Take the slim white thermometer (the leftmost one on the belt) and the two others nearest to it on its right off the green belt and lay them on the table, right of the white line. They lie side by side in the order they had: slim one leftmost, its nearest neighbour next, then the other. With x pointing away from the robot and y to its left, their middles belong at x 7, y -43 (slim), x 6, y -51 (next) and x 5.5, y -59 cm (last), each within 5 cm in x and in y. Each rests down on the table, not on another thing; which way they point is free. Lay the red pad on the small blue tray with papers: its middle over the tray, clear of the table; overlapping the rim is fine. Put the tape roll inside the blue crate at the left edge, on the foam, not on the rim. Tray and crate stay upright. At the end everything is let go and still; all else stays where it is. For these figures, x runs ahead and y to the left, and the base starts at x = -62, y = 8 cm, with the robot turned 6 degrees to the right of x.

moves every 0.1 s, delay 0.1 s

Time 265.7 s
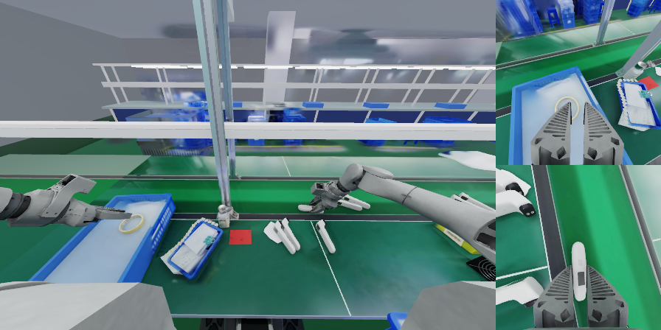C532 R590655382480594528520476595033e618568271 L382611338518581555594502466032e381541213 E500533

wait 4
R501481497
R503462494500501500500
R515455483501509499500
R523462468500516499500
R532484452498521499500
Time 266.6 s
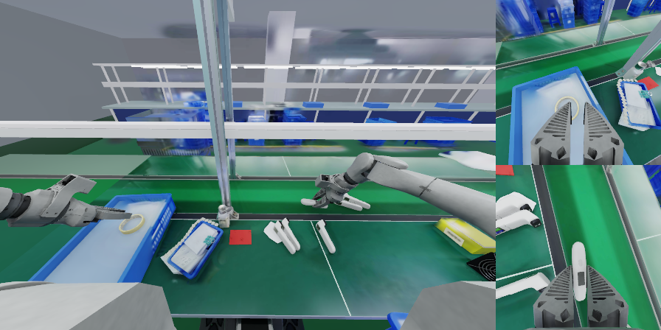C532 R592640378481593531527475593033e623562267 L382611338518581555594502466032e381541213 E500533

R535500446497524499500
R537512438495524498500e505501453
R536518432494524498500e494526452
R533523426494527501500e488536449
R532524426494527501500
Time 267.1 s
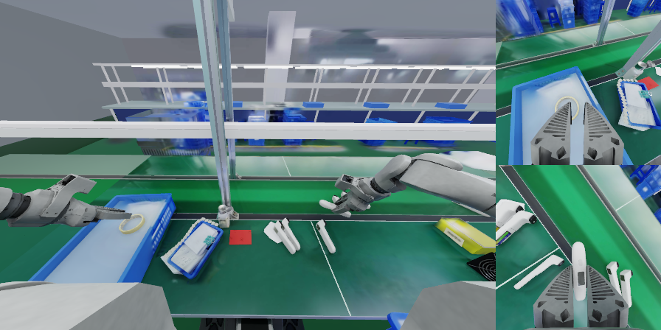C532 R607632358494593537562474574033e628557249 L382611338518581555594502466032e381541213 E500533

R525528444496521501500
R521532459498516500500
R514532476499509500500
R508530487500504500500
R505524493
